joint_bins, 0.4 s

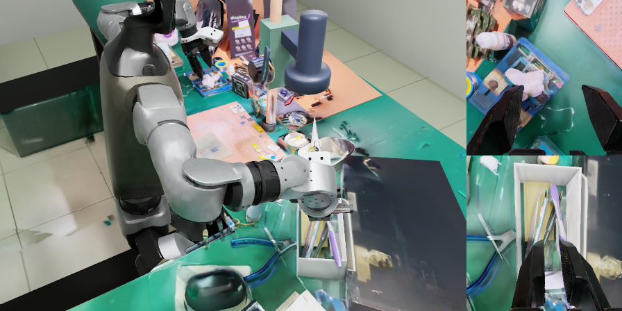R joints -1 -94 6 -10 37 20 50, 246 -261 103, 32 33 -89, 89 -42 17, 13. L joints 17 80 23 -2 -21 39 -67, 202 341 79, 27 -21 -94, -64 -77 -1, 56. Camera -66 -723 731, 23 71 -67, 95 -32 -2

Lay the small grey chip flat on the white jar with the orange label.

128 128 128 128 128 128 128 40 105 130 64 76 111 116 181 177
